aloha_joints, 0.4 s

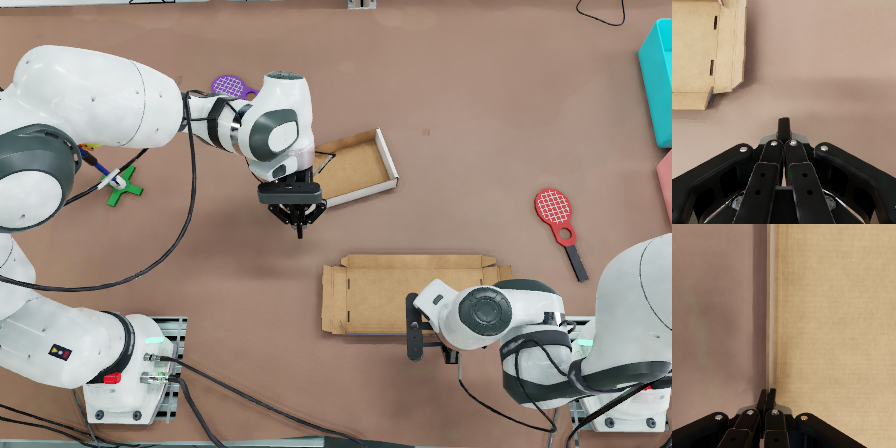R joints 73 4 11 -162 -5 165 0, 27 -164 39, 0 0 -100, 100 -1 0, 4. L joints -20 23 -25 -124 -17 119 146, 246 146 83, -58 0 -82, 0 100 0, 0. Camera -65 22 1036, 33 4 -94, 1 -100 -4
[-0.344, 0.408, -0.438, -2.173, -0.293, 2.083, 2.555, 0.00, 1.281, 0.066, 0.193, -2.832, -0.089, 2.883, -0.002, 0.04]

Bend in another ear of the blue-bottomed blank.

[-0.346, 0.411, -0.438, -2.166, -0.292, 2.079, 2.552, 0.30, 1.227, 0.028, 0.243, -2.829, 0.163, 2.832, -0.248, 0.00]
